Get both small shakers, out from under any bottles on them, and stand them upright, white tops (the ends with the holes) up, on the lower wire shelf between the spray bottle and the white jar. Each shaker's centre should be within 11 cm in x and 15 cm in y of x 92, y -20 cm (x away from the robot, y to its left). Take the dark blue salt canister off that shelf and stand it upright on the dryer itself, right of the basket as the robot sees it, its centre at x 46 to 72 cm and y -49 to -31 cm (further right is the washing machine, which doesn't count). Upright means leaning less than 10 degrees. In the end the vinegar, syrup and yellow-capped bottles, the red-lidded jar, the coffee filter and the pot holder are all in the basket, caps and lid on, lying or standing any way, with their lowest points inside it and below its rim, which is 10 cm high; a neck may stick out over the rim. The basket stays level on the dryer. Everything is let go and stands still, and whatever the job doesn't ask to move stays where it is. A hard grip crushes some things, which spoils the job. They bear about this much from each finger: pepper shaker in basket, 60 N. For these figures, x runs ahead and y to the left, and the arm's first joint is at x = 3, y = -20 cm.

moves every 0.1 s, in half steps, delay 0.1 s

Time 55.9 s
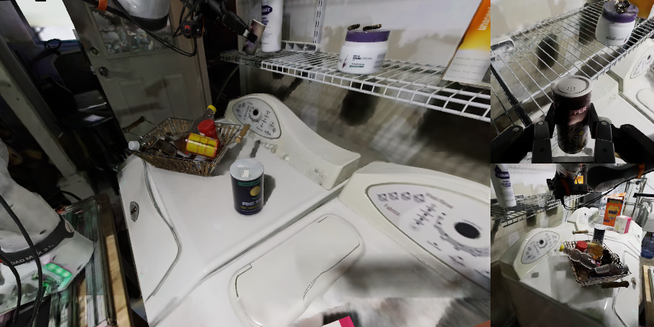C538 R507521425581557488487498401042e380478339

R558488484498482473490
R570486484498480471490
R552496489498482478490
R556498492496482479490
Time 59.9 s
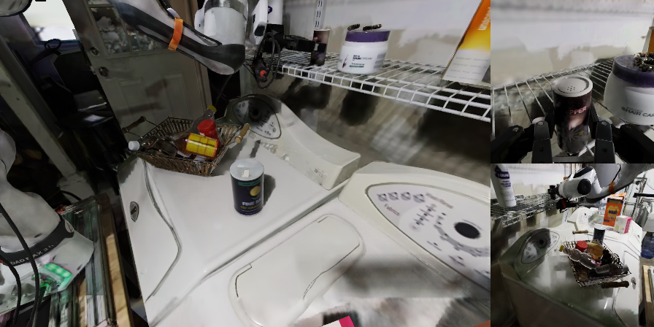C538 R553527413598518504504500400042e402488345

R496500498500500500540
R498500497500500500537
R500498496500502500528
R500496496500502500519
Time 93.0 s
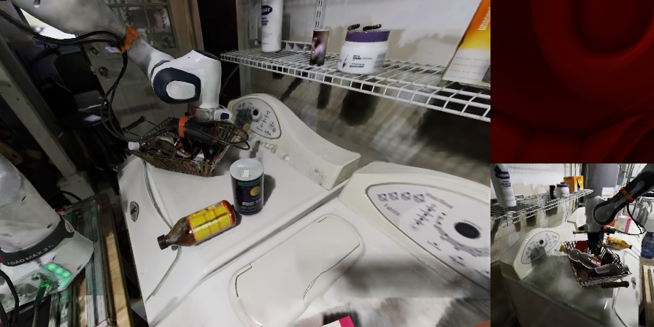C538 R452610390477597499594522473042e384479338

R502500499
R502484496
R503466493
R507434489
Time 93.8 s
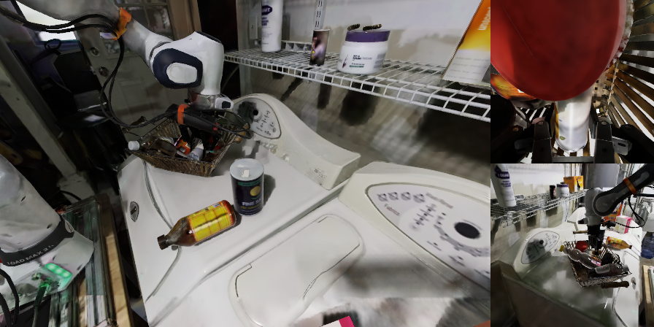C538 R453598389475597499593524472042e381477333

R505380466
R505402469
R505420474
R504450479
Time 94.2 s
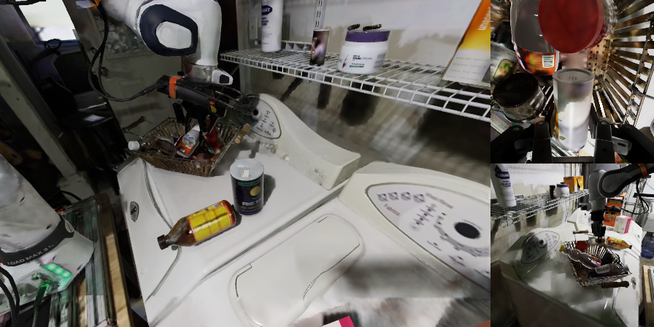C538 R454581386475597500593524472042e376476324

R504474484
R503490486496496498490
R503496486496496498490
R504496488495496496490
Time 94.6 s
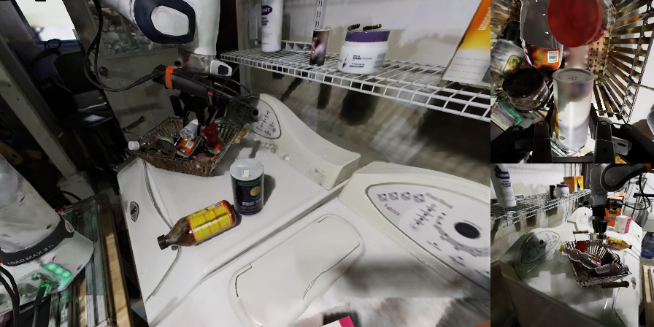C538 R454576385475597500593524472042e375476322

R504496491
R501496495
R499496498
hold
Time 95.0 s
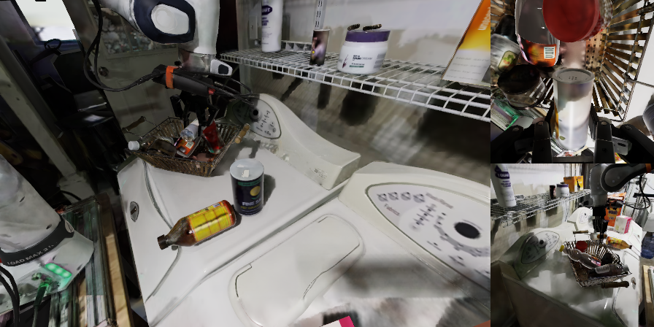C538 R455576383476597498594522473042e375476322

hold
hold
hold
hold
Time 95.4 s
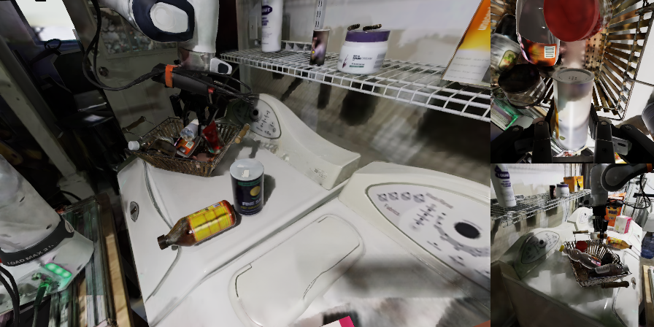C538 R455576383477597498594522473042e374476322

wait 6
R512490509508502498490
R528478518514502496490
R554456540527504491490
R580438559538506486490
R597424572546506484490
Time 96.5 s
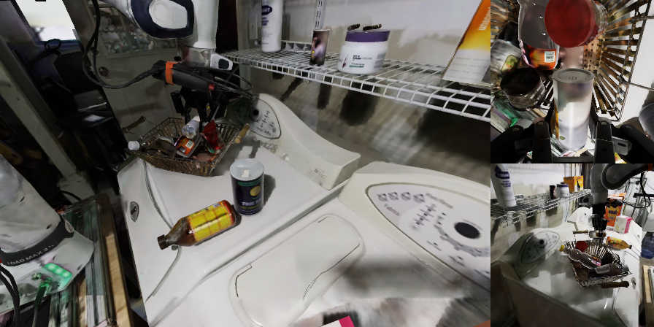C538 R458572386479598503594521473042e374476321

R608418577550506482490
R612416580551506481490
R613420579552508478490
R615426578549508477490
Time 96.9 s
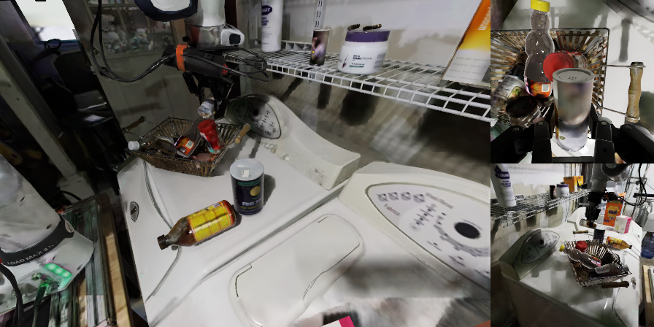C538 R470560396488596527594519473042e375476320

R616430575549508477490
R615432573548508475490
R616434572547508474490
R614436569546510472490
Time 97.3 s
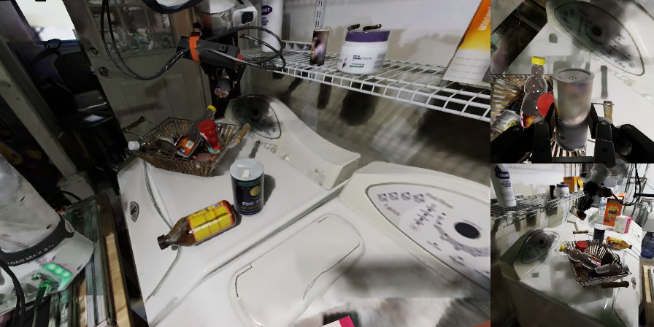C538 R483548407499586550595516473042e376476322

R611438568544512473490
R608440566543512471490
R607442564543514471490
R605444561542514470490
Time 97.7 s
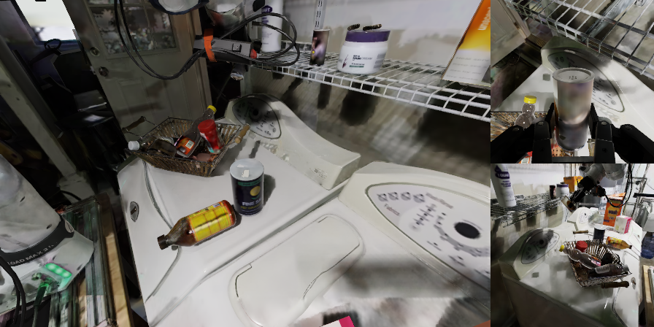C538 R494537417511571569595513471042e378476325

R604446556541516468490
R602448553540518469490
R603448550540518469490
R602450548539520467490
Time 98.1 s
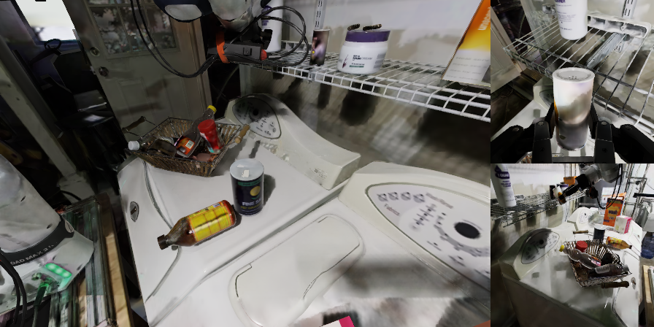C538 R505527426524551583594509468042e381477329

R603452547539522467490
R603458550537522468490
R602466553535522469490
R597498556524520474490
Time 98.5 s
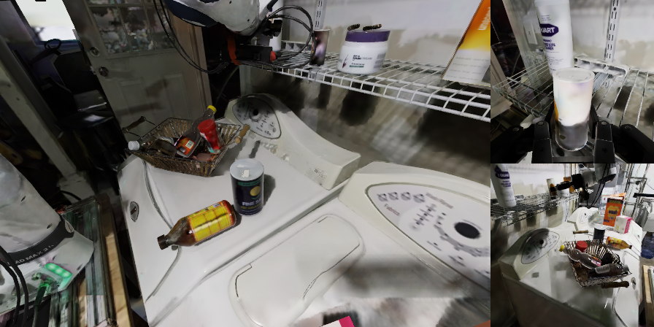C538 R514518433535527590592506462042e385479335

R589528554515516479490
R578546548507514484490
R568552536503512489490
R559550525501508490490
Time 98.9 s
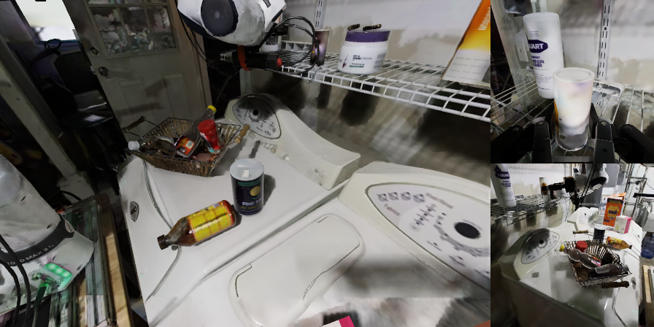C538 R521519442541514590591504458042e389482343

R552542513500508493490
R546536507500506493490
R542532503500506493490
R537526499500506493490
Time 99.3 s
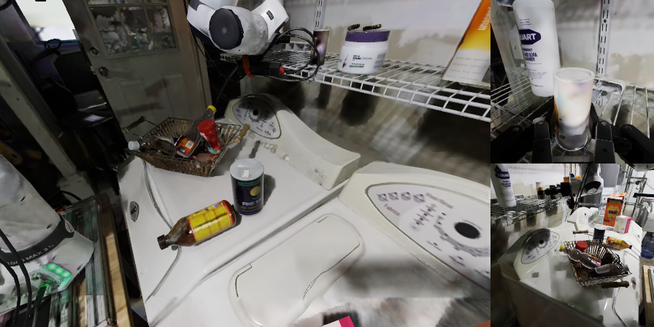C538 R524524445542514590590503457042e392485348

R534526498499506494490
R532528495499506494490
R532532495499506494490
R531532493500506493490
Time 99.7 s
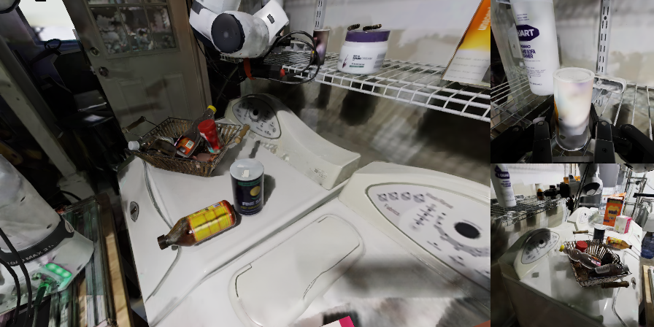C538 R525525446542514590590503457042e393485349

R531530493500506493490
R530524491499504494490
R529520490499504494490
R527518491499504494490
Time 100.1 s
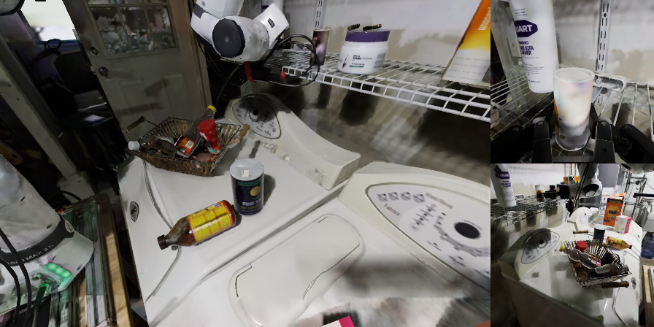C538 R526527447542513590590503457042e394486350

R527518491499504494490
R525516494500504496490
R518512499
R510506501
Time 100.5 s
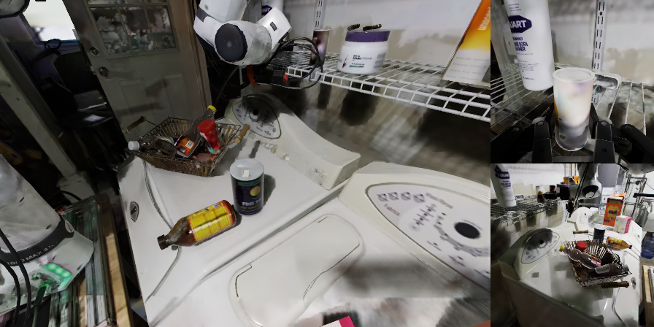C538 R528529445544513589590501456042e395487350

R504500502
hold
hold
hold
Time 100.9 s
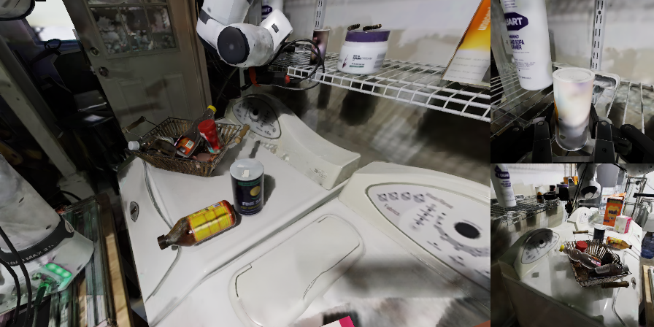C538 R529529446544513589589500455042e396487351

hold
R499498498500502500540
R499498498500502500540
R499498498500502500540
R498500497498500501537
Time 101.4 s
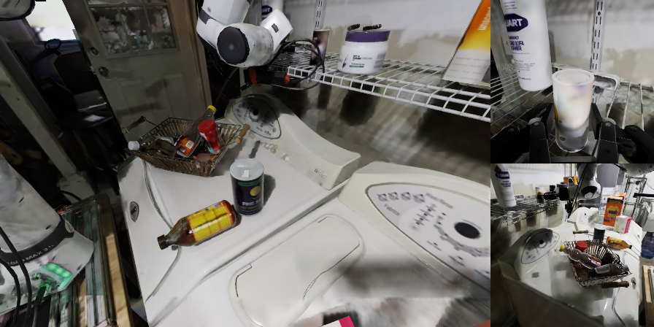C538 R529529446544512589589501455053e396487351

R496504498498500501528
R496504498498500501519
R496504498498500501510
R496504498
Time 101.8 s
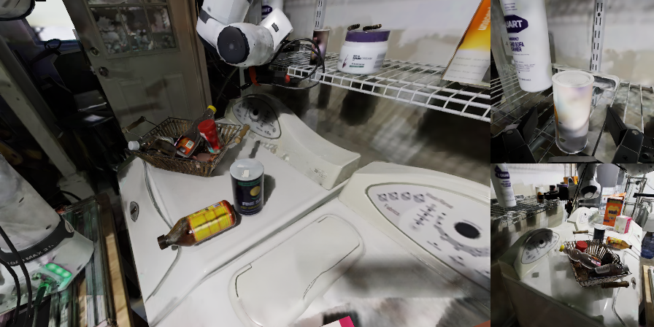C538 R529529446544512589589501455085e396487351

R496504498
R496504498
R496504498
R496504498
R496502498
R497502499
hold
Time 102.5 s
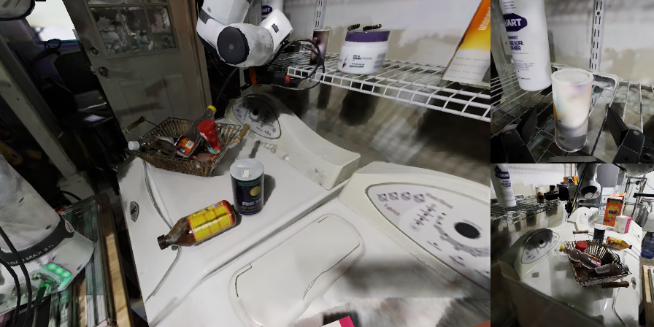C538 R529529445545512589589501455086e396487351

R489494481
R478488464
R468482440
R458476420
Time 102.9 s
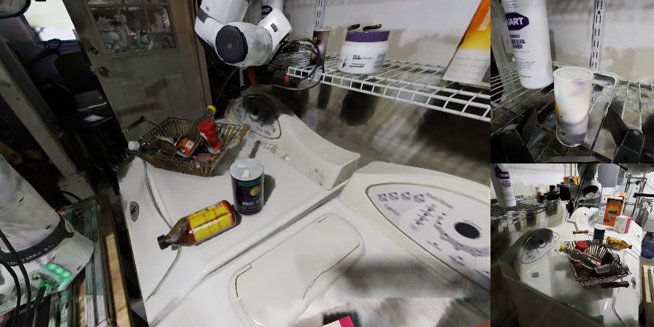C538 R528529443544513589589500455086e395486349

R457474414
R451484408499502503500
R447494408496502505500
R444502408495502508500
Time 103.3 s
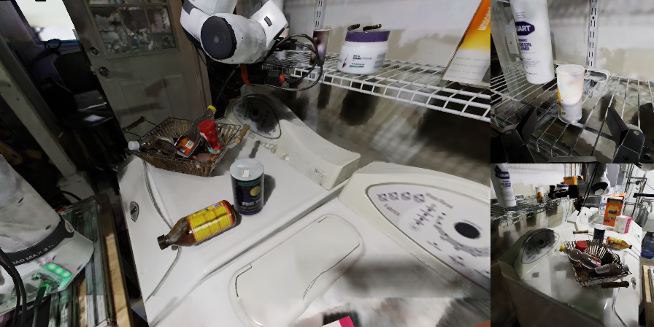C538 R523526432545515588589501454086e389481340

R457502433497502507500
R460512433496504512500
R460524431493504516500
R458534423491506520500
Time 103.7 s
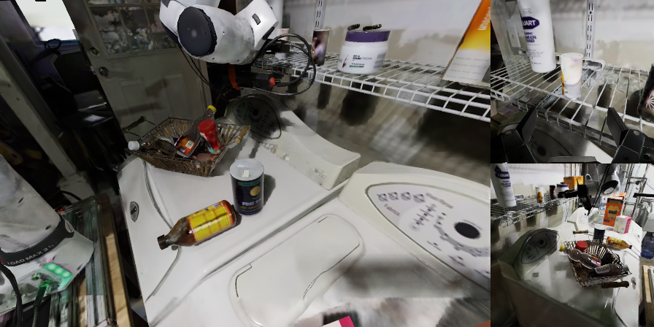C538 R517528421546520586588502453086e383478331

R468524440493506516500
R466522436493506516500
R466526432493506519500
R461532423490508522500
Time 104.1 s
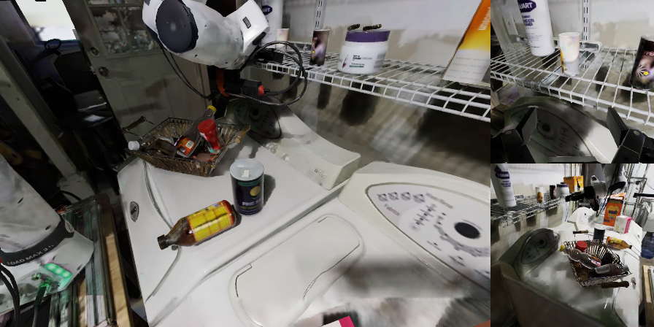C538 R511533412547529584586505450086e378476324

R470522439494506518500
R467522438494508518500
R465526435493508519500
R460534426489510521500
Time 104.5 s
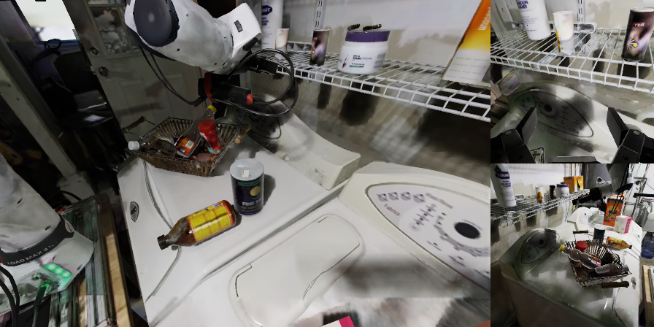C538 R507538402546538580584509447086e373476318

R469524442494508518500
R466524441494508518500
R465528435493508519500
R462534425490510522500
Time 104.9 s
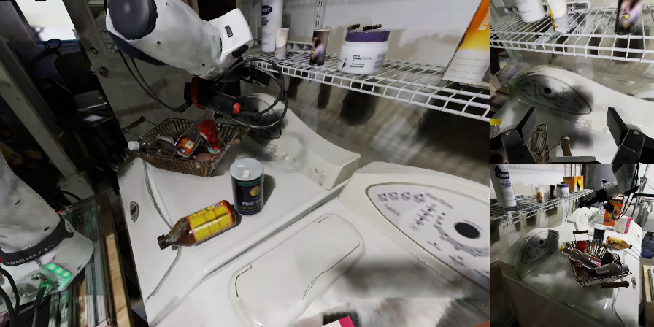C538 R501543393545547576582512444086e369476312

R469524442494508518500
R467524438494510518500
R465528435493510519500
R462536425490512522500
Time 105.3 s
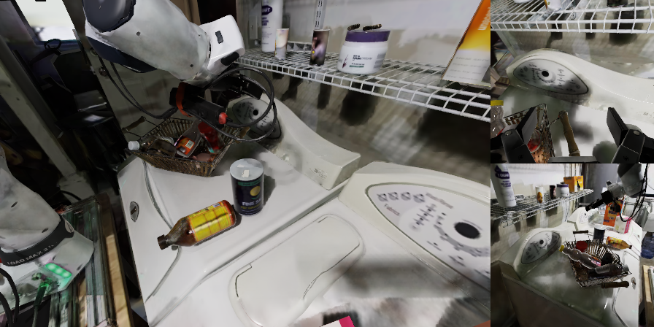C538 R496548383544555572579515441086e363476308

R469526442494510518500
R466526441495508519500
R462530437494508520500
R458536427491508524500
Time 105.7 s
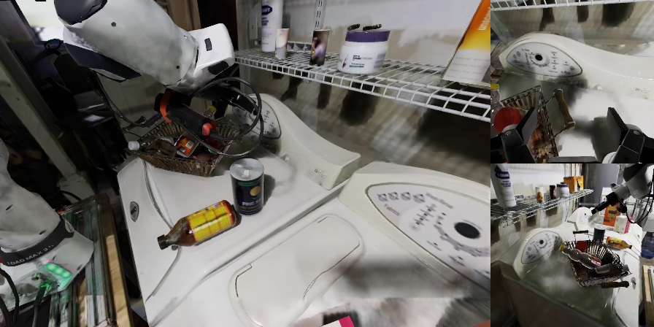C538 R492553374543562566575516436086e358477306

R466526444496508521500
R462526441496508521500
R460530438493508523500
R454536428492510526500
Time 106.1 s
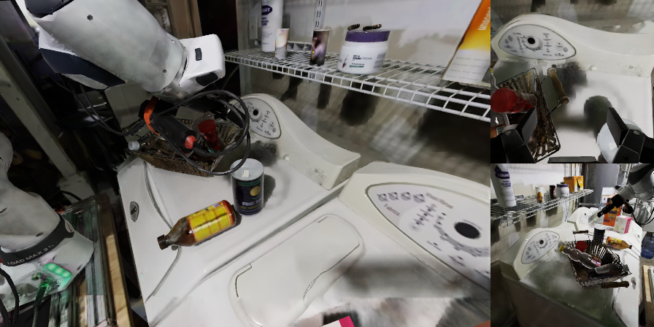C538 R487558364540569560572518432086e352477305

R464526445495508522500
R462526441495508522500
R460530438494508525500
R455536426492510526500
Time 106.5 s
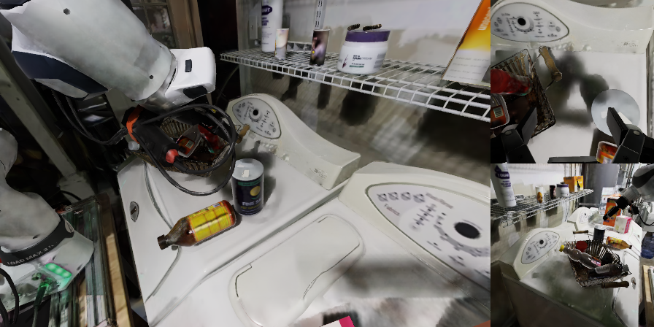C538 R482563355536576555568519429086e348478306

R465526442495510522500
R464526440495510522500
R460528438493510523500
R454534428491512527500
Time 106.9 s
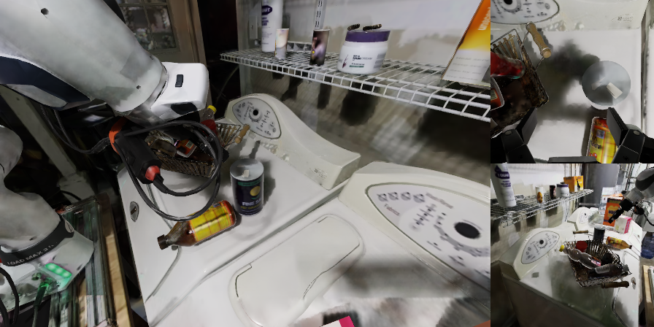C538 R477568345531582549564520426086e345478307

R463524443495510522500
R462526441495510522500
R459528436493512523500
R456532428491512524500
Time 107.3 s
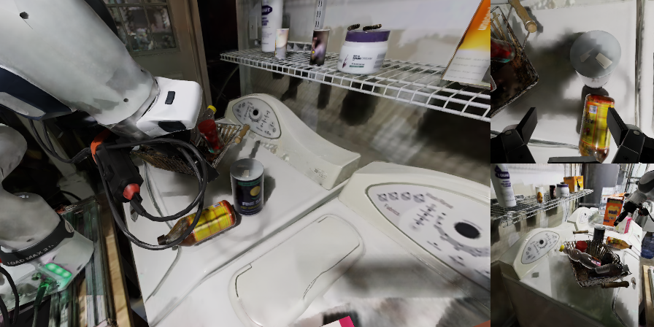C538 R472574336525587543560521423086e343479309

R467522445494510520500
R468520451495510519500
R472518458497510518500
R472518458497510518500
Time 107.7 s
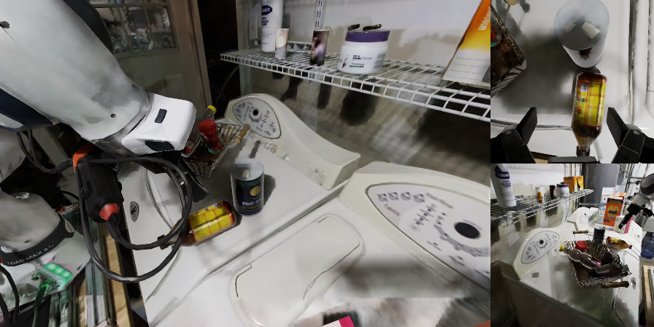C538 R467578328520590538557520420086e342479310

R474518462496510516500
R480514468498508515500
R484512474499508514500
R487512478499508514500
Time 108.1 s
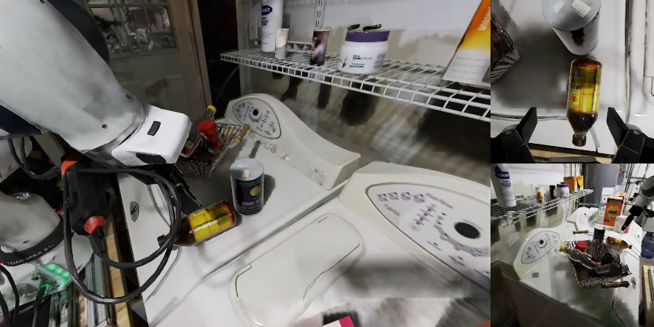C538 R464581323517592534554520419086e342479311

R488514479499508514500
R488516479499508514500
R488516479500508512500
R489516478500508512500
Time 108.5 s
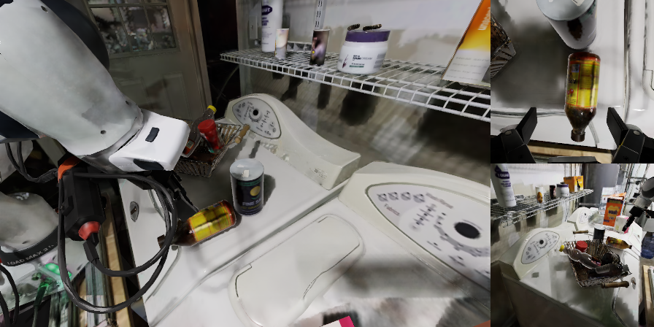C538 R463582322516593533553520418086e342478312

R491512482500508512500
R495506484502506511500
R497504488502506511500
R498502489501506509500
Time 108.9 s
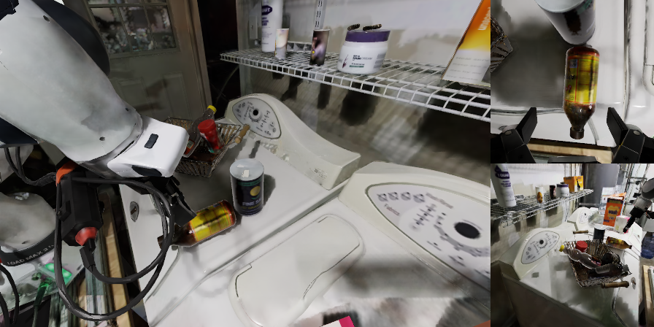C538 R462584321515594532553520417086e342478312

R498502489502506508500
R498500489502506508500
R499500491502506508500
R503498493501504506500
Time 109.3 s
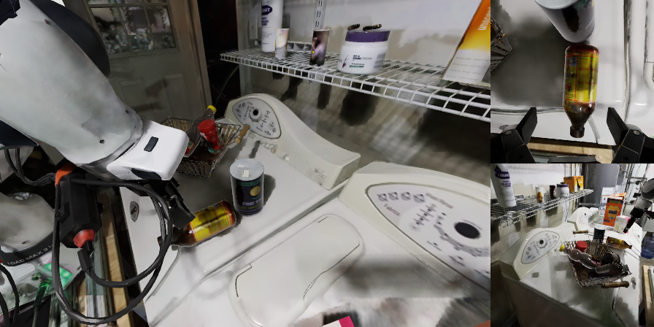C538 R461584320513594532551521417086e343478312

R505496497
R504498500
hold
hold
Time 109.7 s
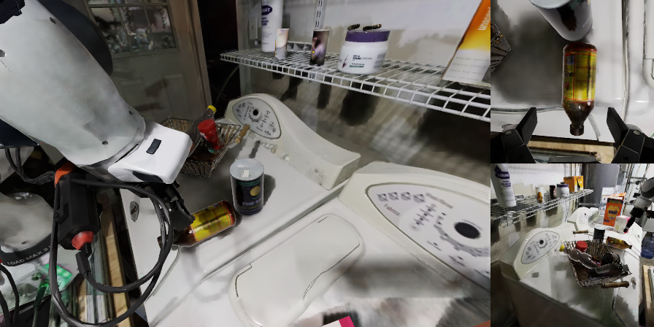C538 R462584319512594532549522416086e344478313

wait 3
R493512492499500503500
R488528484496502505500
R488556488496502505500
R490582495496502505500
